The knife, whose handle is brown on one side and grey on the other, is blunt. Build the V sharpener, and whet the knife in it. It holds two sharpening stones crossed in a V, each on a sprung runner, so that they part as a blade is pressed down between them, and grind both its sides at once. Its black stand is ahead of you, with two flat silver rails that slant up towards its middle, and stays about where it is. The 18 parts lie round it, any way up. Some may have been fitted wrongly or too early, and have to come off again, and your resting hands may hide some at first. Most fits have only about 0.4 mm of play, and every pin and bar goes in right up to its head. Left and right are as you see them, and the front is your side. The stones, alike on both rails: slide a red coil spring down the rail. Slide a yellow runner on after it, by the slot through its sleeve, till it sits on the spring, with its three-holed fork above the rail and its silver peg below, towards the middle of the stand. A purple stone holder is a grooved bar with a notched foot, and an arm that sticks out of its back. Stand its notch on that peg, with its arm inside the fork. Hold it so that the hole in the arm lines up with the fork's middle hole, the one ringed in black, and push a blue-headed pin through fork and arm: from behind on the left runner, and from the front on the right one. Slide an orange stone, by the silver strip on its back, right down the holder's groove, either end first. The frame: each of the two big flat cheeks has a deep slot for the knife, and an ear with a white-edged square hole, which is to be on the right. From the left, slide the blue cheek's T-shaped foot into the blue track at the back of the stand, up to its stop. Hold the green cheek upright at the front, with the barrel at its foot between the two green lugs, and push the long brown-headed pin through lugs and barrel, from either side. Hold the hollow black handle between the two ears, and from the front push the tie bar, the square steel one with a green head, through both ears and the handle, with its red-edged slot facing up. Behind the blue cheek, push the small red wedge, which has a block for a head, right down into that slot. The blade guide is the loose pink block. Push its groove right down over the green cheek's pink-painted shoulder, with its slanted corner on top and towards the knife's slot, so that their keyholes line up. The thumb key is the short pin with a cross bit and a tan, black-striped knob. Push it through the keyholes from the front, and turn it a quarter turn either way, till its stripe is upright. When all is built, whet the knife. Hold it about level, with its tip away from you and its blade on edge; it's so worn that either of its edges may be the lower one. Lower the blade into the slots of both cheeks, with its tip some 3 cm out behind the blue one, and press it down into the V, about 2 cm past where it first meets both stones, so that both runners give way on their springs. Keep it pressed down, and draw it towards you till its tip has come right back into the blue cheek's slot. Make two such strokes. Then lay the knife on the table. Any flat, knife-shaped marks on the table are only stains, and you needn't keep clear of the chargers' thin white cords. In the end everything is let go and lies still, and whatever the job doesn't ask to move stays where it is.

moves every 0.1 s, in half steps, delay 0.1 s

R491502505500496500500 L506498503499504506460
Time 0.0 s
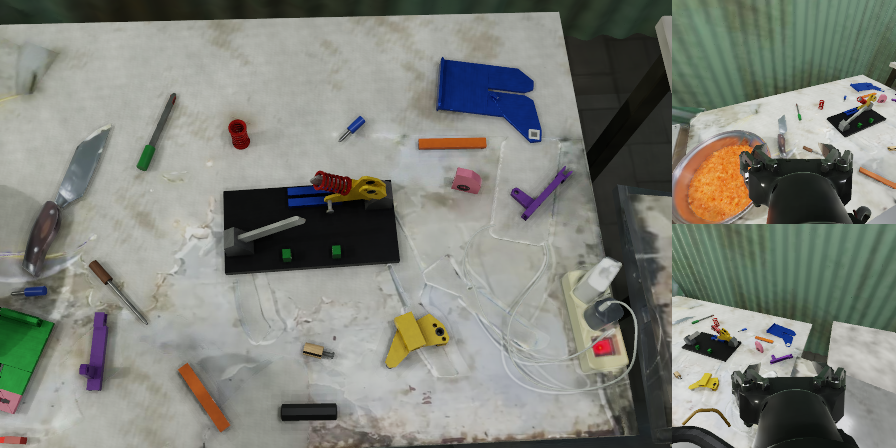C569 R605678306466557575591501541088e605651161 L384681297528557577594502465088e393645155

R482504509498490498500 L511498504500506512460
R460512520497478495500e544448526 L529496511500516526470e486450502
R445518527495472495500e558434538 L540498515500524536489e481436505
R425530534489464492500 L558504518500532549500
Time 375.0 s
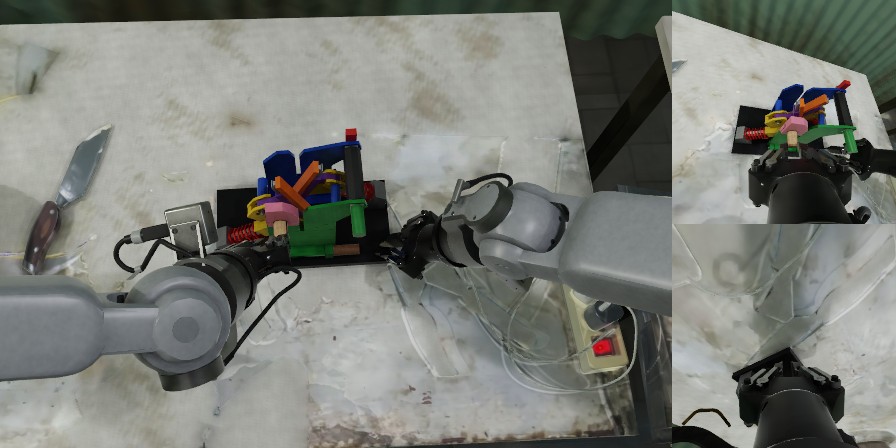C569 R517749335455586525452501412013e615628283 L484716330528578556593464505016e381620278

R505506497 L502496502501500472490
R505506497 L502496502501500470490
R505506497 L502496502503498470490
R505506497 L500496502503498470490
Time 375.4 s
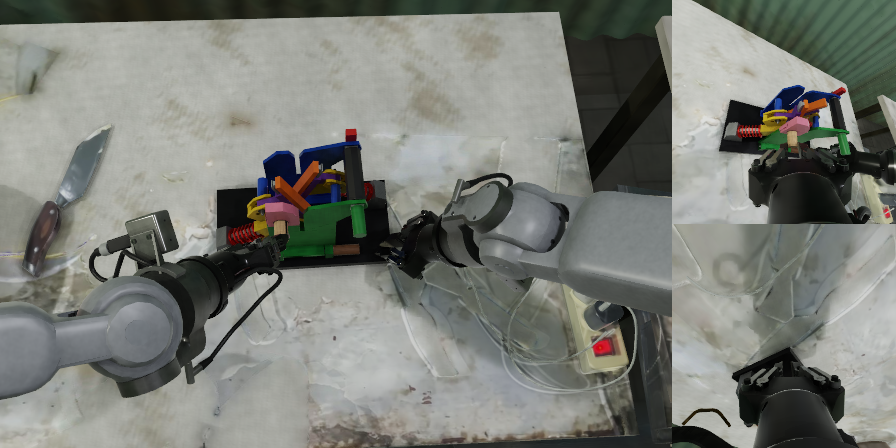C569 R517749335455586525452501412013e615628283 L484716330543570557584446504016e372625266

R505506497 L502496502501498470490
R505506497 L501496504501500470490
R505506497 L502496502503500470490
R505506497 L500496502503498470490
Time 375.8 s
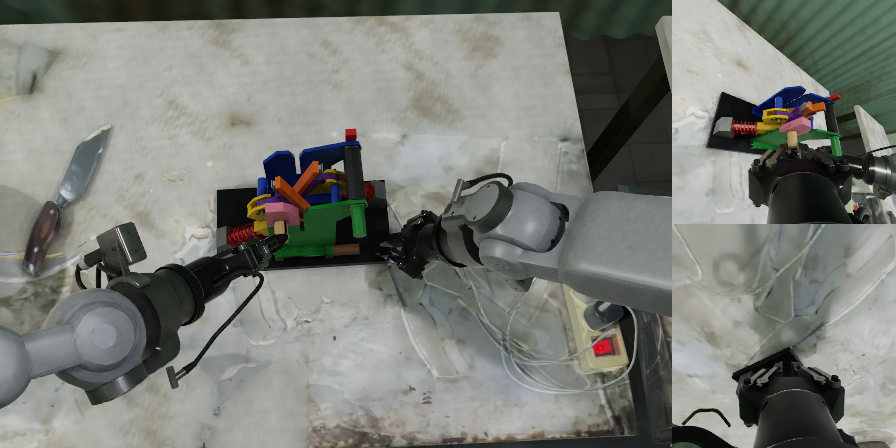C569 R517749335455586525452501412013e615628283 L484716330557559557571429504016e367629256

R505506497 L500496502501498472490
R505506497 L501496504501500472490
R505506497 L501496504503500470490
R505506497 L500496502503498470490e503500507
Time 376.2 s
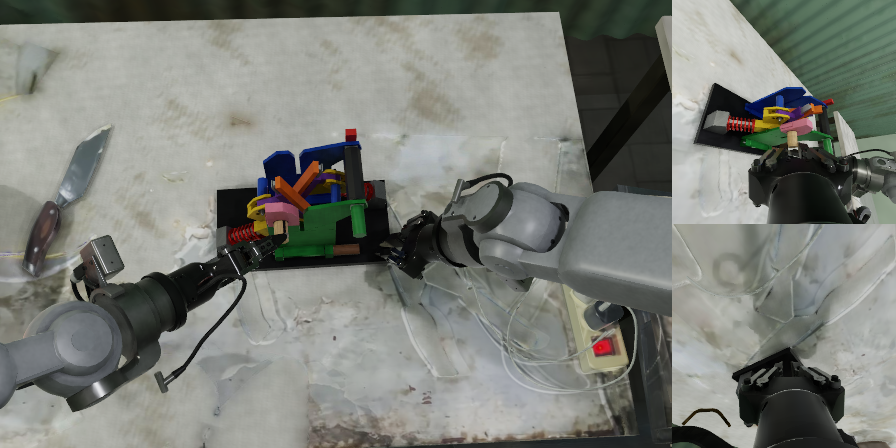C569 R517749335455586525452501412013e615628283 L485715330567546558555416503016e365632251

R505506497 L500496502501498470490e506496515
R505506497 L501496504501500472490
R505506497 L501496504503500470490
R505506497 L502496502503500470490
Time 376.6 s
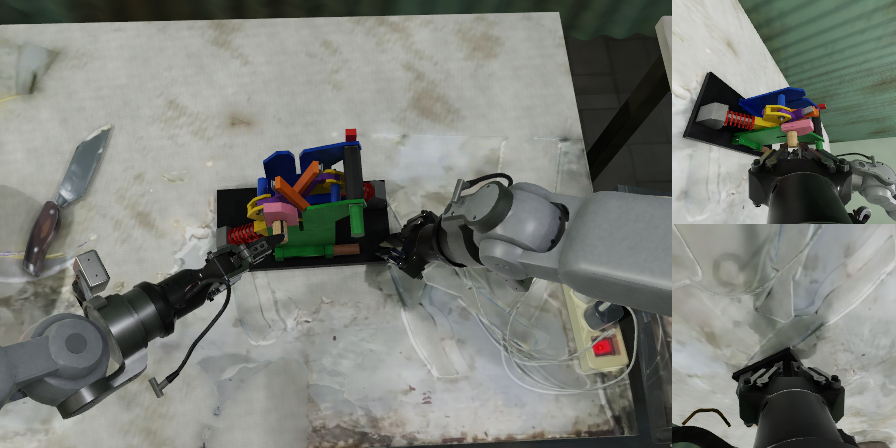C569 R517749335455586525452501412013e615628283 L484715330575531559536407502016e366633253

R505506497 L502496502501500470490e516510537
R505506497 L501494504501500470490e521508546
R505506497 L501496504503500472490
R505506497 L501496504503498470490
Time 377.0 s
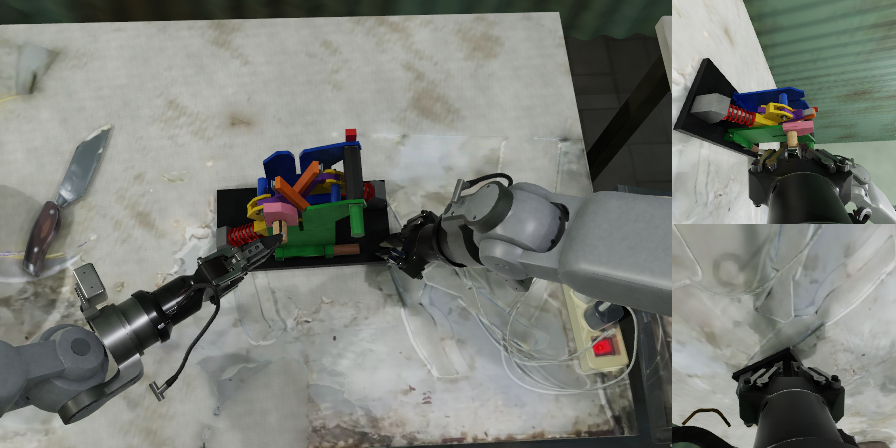C569 R517749335455586525452501412013e615628283 L484715330580514559516401501016e368636259

R505506497 L502498502502498476490
R505506497 L502500502501500482490e522512538
R505506497 L501500504500500490490e519500532
R505506497
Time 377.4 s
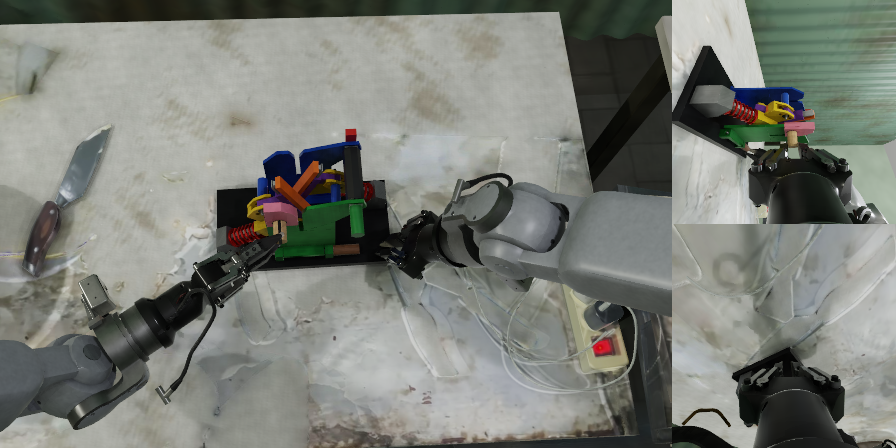C569 R517749335455586525452501412013e615628283 L485715330581501559501400500016e371641264

R505506497
R505506497
R505506497
R505506497
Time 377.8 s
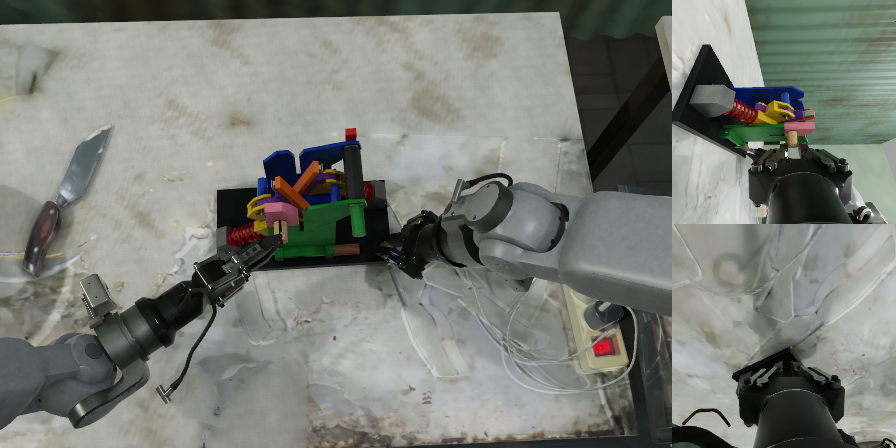C569 R517749335455586525452501412013e615628283 L485715330581501559501400500016e372641265

R505506497
R505506497
R505506497
R505506497
R505506497
R505506497
R505506497
R505506497 L500498502500498500515
R505506497 L500498502500498500515
R505506497 L500498502500500500513
R505506497 L503502496
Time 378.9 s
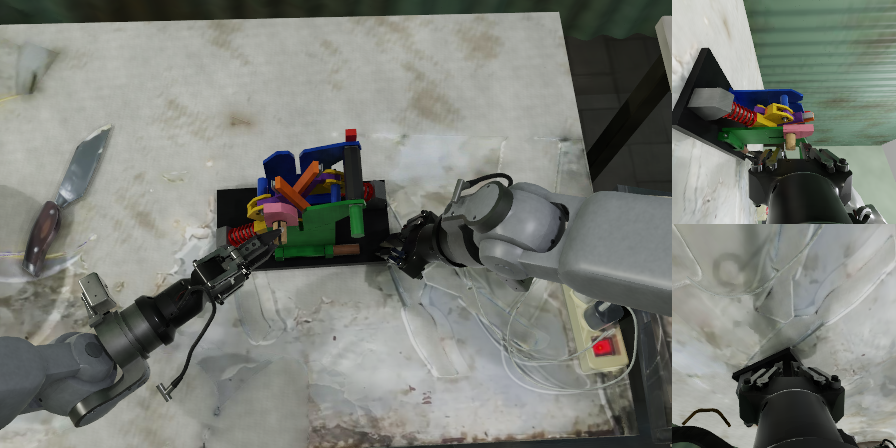C569 R517749335455586525452501412013e615628283 L484714331580500560501400500028e372640266

R505506497 L501502496
R505506497 L501504494
R505506497 L503504494
R505506497 L503504494
R505506497 L503502494
R505506497 L503502494
R505506497 L503502494
R505506497 L503502494
R505506497 L503502494
R505506497 L503502494
R505506497 L501502494
R505506497 L501502496
R505506497
